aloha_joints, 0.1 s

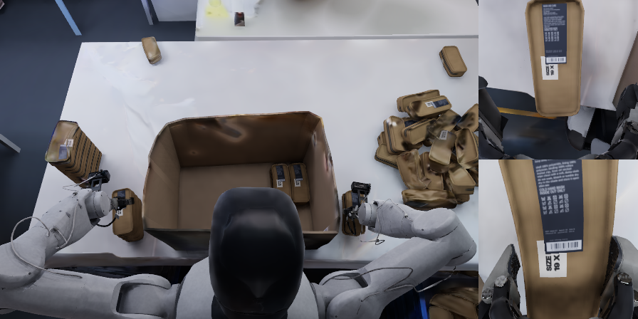R joints 46 -36 -98 -102 45 11 3, 352 -467 68, 33 -5 -94, -16 -99 0, 87. L joints -85 -32 114 -114 -38 13 -23, 354 478 217, 34 6 -94, 19 -98 0, 119. Camera -15 12 1351, 44 0 -90, -1 -100 0
[-1.478, -0.557, 1.992, -1.982, -0.664, 0.232, -0.393, 0.99, 0.802, -0.620, -1.713, -1.788, 0.782, 0.184, 0.044, 0.72]

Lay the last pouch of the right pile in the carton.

[-1.478, -0.557, 1.992, -1.982, -0.664, 0.232, -0.393, 1.00, 0.824, -0.632, -1.732, -1.798, 0.788, 0.181, 0.043, 0.50]
